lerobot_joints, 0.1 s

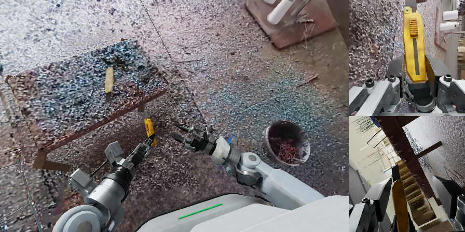R joints -87 67 5 94 115 -27 -16, 328 21 237, 66 75 -8, -38 24 -89, 53. L joints 105 -31 -18 -125 -108 6 -1, 304 112 295, 60 -64 -48, 20 -46 86, 23. Camera 191 161 864, 28 -23 -93, -26 -95 16
{"right_j1.pos": -87.3, "right_j2.pos": 66.8, "right_j3.pos": 4.8, "right_j4.pos": 93.9, "right_j5.pos": 114.8, "right_j6.pos": -26.7, "right_j7.pos": -16.5, "right_grip.pos": 53, "left_j1.pos": 105.1, "left_j2.pos": -31.4, "left_j3.pos": -18.4, "left_j4.pos": -124.7, "left_j5.pos": -108.2, "left_j6.pos": 6.0, "left_j7.pos": -1.3, "left_grip.pos": 23}

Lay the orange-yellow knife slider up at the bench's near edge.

{"right_j1.pos": -89.0, "right_j2.pos": 65.3, "right_j3.pos": 5.3, "right_j4.pos": 95.2, "right_j5.pos": 115.1, "right_j6.pos": -27.1, "right_j7.pos": -17.4, "right_grip.pos": 53, "left_j1.pos": 123.2, "left_j2.pos": -22.8, "left_j3.pos": -35.1, "left_j4.pos": -132.0, "left_j5.pos": -102.4, "left_j6.pos": -2.7, "left_j7.pos": -4.5, "left_grip.pos": 0}
